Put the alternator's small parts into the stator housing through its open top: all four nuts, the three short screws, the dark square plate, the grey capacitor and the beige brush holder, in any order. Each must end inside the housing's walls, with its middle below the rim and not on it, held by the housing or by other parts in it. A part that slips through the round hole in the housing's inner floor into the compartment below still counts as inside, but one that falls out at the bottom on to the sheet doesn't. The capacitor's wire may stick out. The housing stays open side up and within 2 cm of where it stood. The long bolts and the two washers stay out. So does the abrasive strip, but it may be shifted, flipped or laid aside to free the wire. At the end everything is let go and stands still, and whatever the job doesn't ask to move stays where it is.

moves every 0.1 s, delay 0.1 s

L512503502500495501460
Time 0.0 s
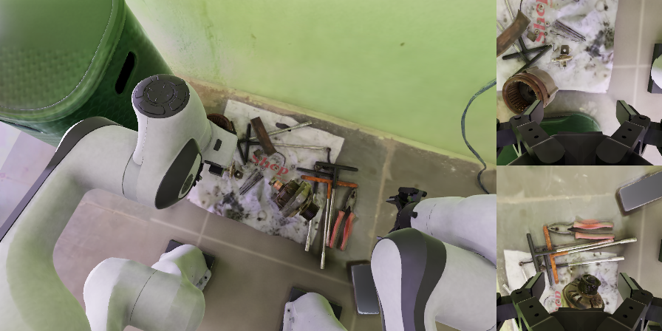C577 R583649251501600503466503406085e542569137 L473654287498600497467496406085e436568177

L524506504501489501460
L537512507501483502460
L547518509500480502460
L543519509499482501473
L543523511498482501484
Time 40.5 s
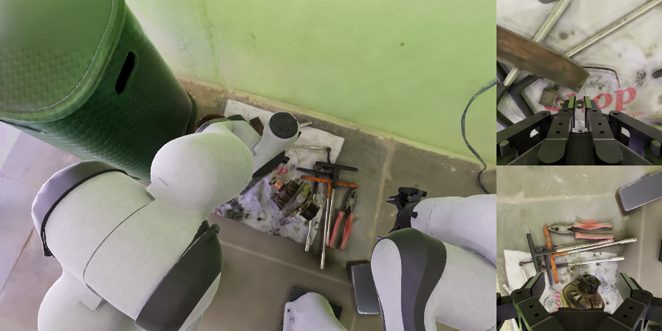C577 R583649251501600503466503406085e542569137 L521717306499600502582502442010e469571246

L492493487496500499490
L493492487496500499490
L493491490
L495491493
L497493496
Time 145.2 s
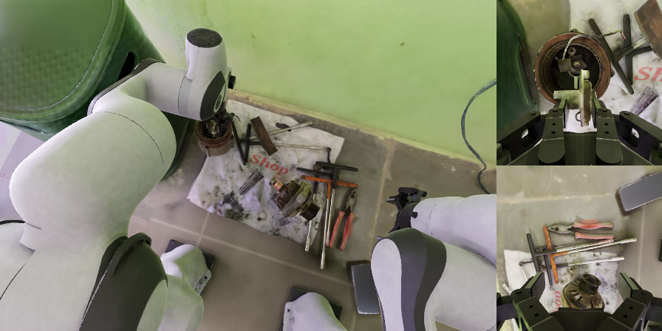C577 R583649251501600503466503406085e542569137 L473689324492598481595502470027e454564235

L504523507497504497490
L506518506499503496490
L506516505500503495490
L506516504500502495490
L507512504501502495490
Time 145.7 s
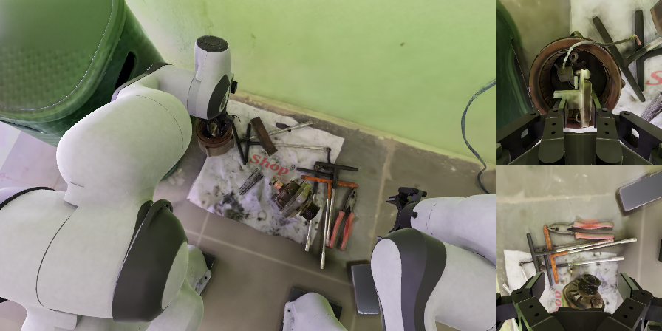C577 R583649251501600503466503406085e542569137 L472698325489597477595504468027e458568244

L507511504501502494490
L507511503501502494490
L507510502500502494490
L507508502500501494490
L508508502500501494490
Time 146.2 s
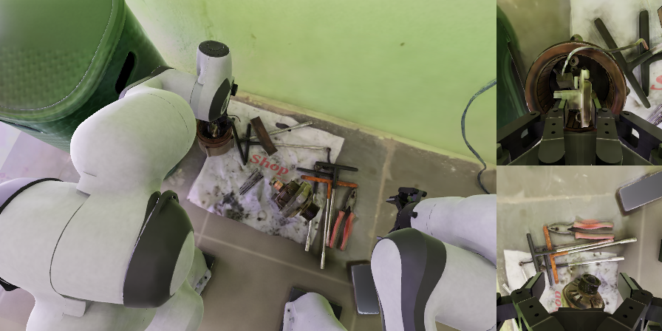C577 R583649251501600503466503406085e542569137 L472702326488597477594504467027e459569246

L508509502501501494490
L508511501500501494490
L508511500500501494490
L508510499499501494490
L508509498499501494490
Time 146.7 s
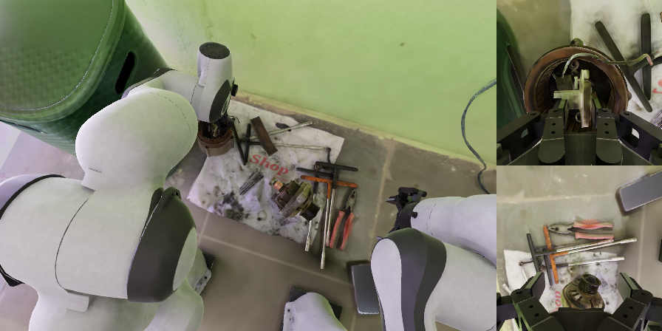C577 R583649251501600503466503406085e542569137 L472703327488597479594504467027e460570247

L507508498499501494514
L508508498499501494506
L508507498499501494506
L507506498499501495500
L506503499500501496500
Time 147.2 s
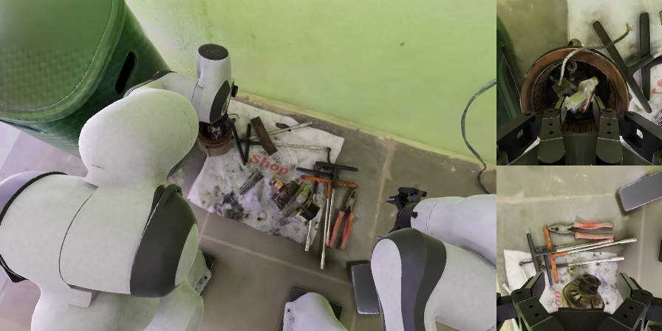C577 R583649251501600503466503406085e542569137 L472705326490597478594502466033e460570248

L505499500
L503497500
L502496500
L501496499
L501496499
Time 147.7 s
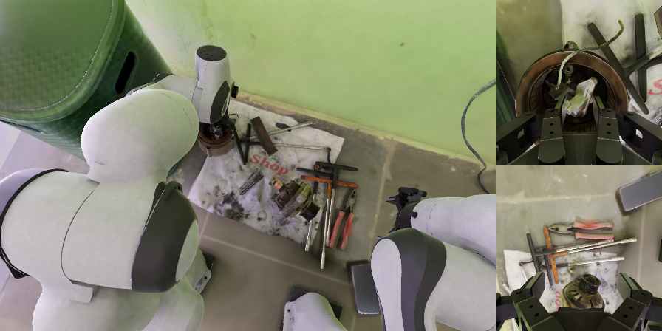C577 R583649251501600503466503406085e542569137 L474706326493597478594499466033e460571249

L501496499
L500496499
L500496499
L500497499
L499497499
L499499498
L499500498
L499500498
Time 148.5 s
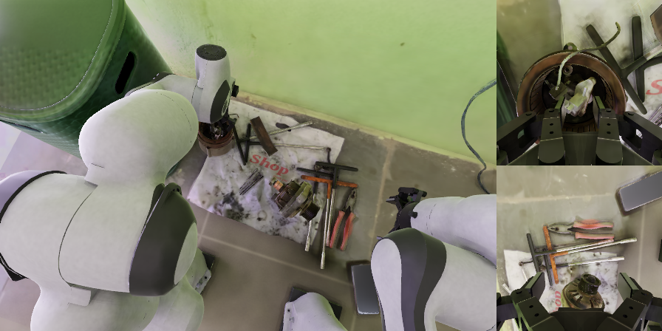C577 R583649251501600503466503406085e542569137 L474705327493597478594499466033e460570248

hold
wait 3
L500489502
L501479505
L502463506
L503450507
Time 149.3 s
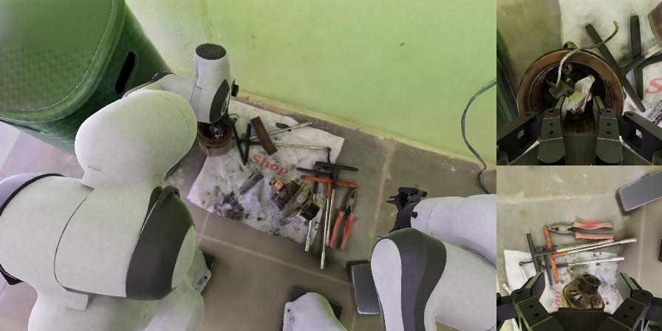C577 R583649251501600503466503406085e542569137 L474703326493597478594499466033e459569246

L505441500
L506437492
L507440483
L507444477500499503500
L505456478500499504500
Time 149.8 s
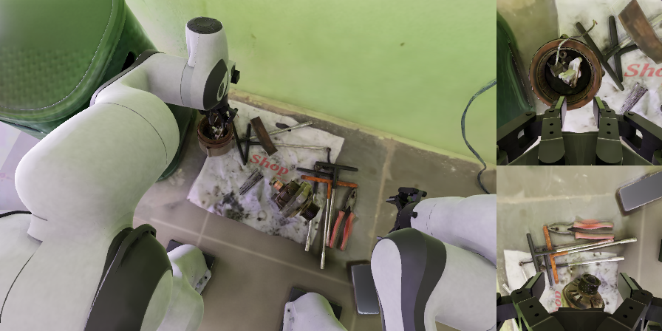C577 R583649251501600503466503406085e542569137 L477682324496597478594496465033e455564236

L502467480500499505500
L498483487500499505500
L495494493500499506500
L494500497500499506500
L494502499500499506500
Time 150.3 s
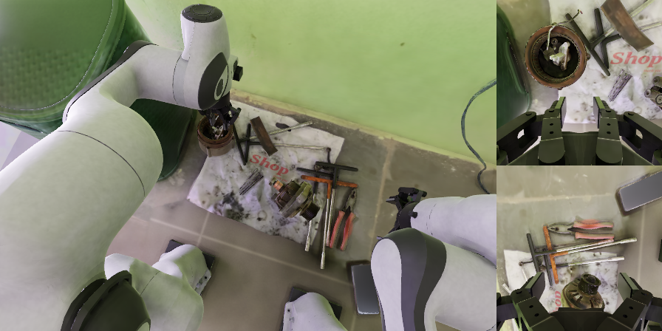C577 R583649251501600503466503406085e542569137 L480671319498597478594494466033e451562227

L494502500501499506500
L494501501501499506500
L496501501501500505500
L498500501500500503500
hold
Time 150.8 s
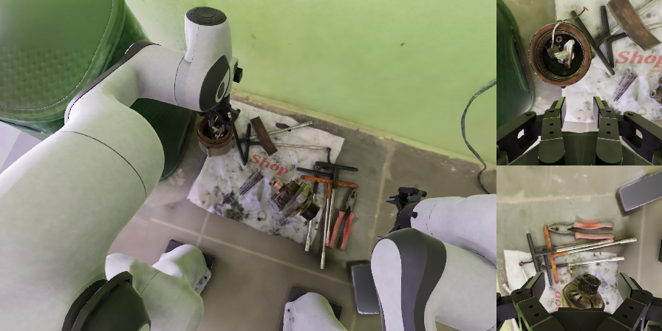C577 R583649251501600503466503406085e542569137 L478672319494597478594498466033e451562227

hold
hold
hold
hold
hold
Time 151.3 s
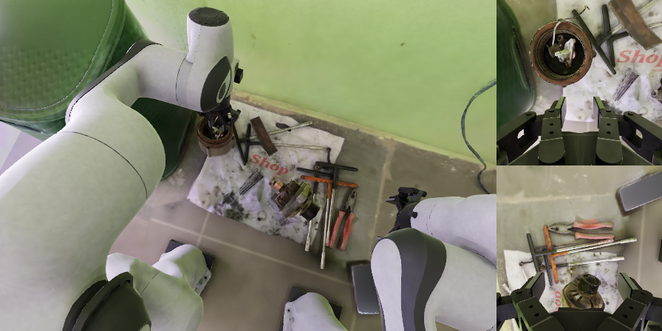C577 R583649251501600503466503406085e542569137 L478672318493597478594499466033e451562227

hold
hold
hold
hold
hold
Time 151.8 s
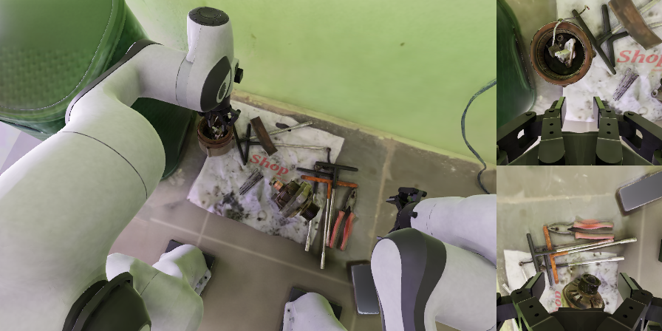C577 R583649251501600503466503406085e542569137 L478671318493597478594499466033e451562227

hold
hold
hold
hold
hold
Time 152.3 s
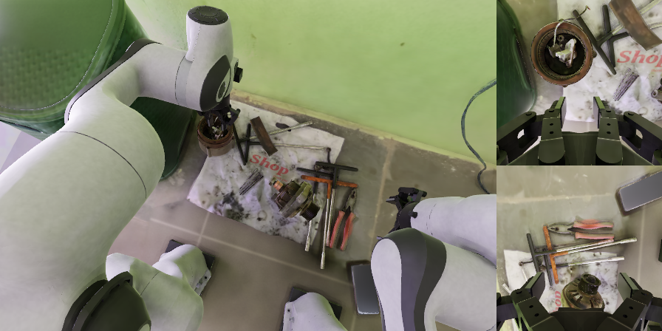C577 R583649251501600503466503406085e542569137 L478671319493597478594499466033e451562227

done
